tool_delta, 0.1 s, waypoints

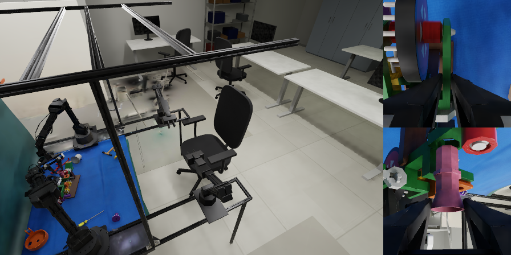R -871 1005 774, 55 72 -42, 60 1 80, 29. L -868 1046 658, 0 100 1, -97 0 -22, 7. Camera 1182, 0 63 77, 100 0 0

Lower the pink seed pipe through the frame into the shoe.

R499501501499500499471 L500500500499501500493
